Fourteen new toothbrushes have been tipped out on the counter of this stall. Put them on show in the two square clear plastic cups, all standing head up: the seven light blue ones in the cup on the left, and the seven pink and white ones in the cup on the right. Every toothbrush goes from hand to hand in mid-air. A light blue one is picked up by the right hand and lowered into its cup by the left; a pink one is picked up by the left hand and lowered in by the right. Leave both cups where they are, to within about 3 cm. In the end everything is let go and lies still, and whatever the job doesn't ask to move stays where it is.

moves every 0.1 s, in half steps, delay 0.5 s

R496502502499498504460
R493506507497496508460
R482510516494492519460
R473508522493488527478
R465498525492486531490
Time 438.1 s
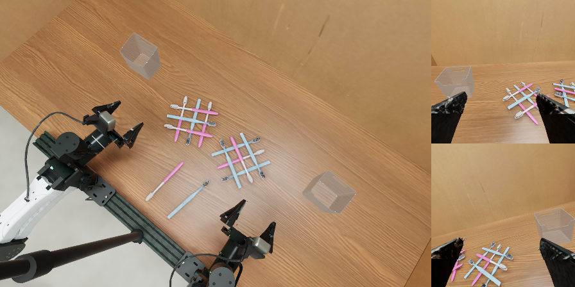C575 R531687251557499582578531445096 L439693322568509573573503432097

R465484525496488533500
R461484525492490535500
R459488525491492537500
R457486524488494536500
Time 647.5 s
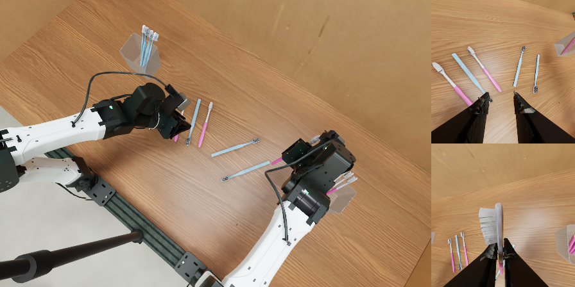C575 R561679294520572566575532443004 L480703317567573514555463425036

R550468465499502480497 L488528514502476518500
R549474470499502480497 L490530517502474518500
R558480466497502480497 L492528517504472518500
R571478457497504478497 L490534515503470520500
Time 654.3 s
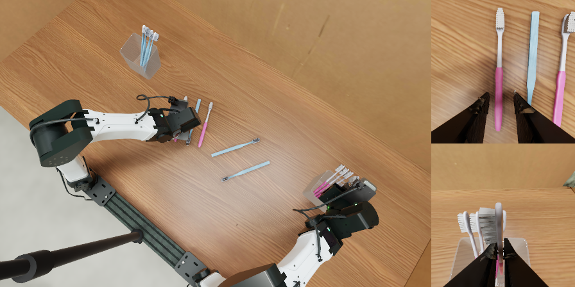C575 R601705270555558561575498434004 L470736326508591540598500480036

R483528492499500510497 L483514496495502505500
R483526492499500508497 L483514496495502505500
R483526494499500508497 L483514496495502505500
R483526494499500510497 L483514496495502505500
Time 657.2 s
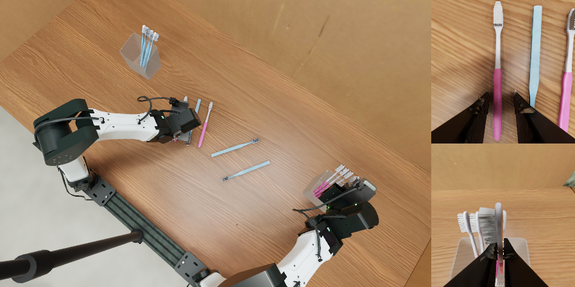C575 R601705270555557561575498434004 L470738327508591540598500480012

R481528492499500508514 L499494494494500501490
R481528492499500508500 L508486497494500501490
R478490485501498508500 L518446500496500497490
R473452477503498508500 L531408502500500488490
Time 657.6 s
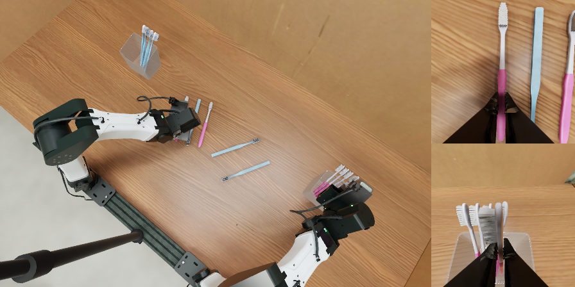C575 R600708269555558561575499434007 L470738327508591540598500480011

R446414469505492509500 L533388504505510473490
R433370466509488507500 L533374508511520458490
R427376493509486507530 L529390502509526459490
R426402522509484509530 L513424494506526471490
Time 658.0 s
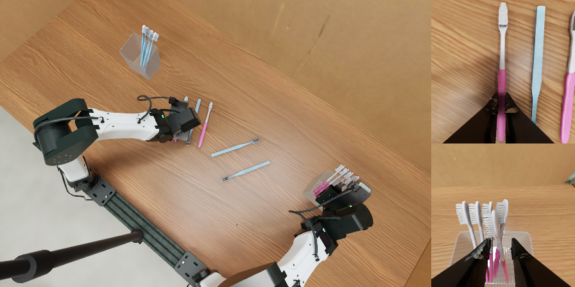C575 R599709269555558560575499434024 L469737327506592539598503480011

R424434536508484513514 L510452485503528477490
R434458535508486513500 L508466485502522484490
R434458539508488513500 L512458484502522482490
R429454543506488517500 L520452483503524477490
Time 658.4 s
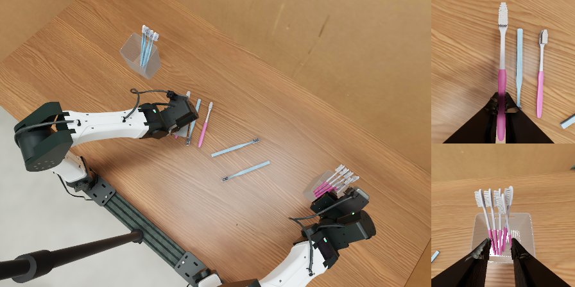C575 R590701263546566560576506435032 L472723327518590540597492475011

R420452553507486519500 L524446483505526473490
R418456555507486521500 L525446479505528473490
R418466555505488524500 L527448474505530473490
R420474553503490526500 L527452472503530475490
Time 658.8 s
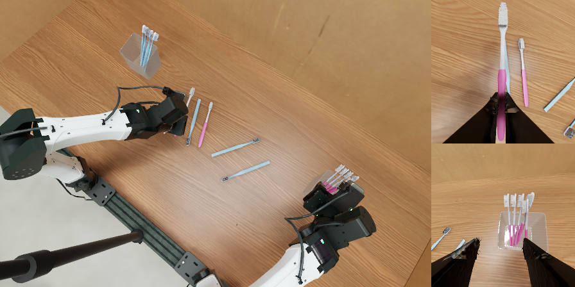C575 R579693267536570562580512441053 L474717326533586539591482464011

R422476552501490526500 L530454466503530473490
R420482553500490528500 L535456461505532473490
R422488552500490528500 L535456457505532473490
R420486551500490530500 L535458457503532473490
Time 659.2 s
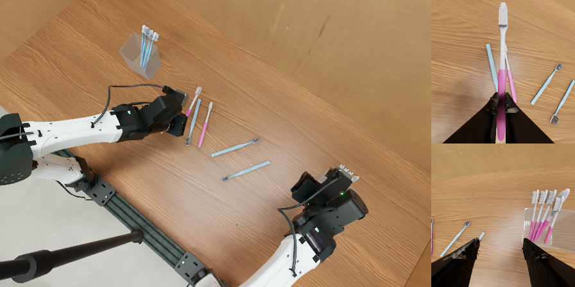C575 R568690274524574563582519446053 L478711324546581537584472454011

R420480551500490530500 L535458455503532473490
R418476551502490528500 L535458455505534473490
R418476551502490528500 L536466453503534475490
R416478549500490530500 L536474453501534478490
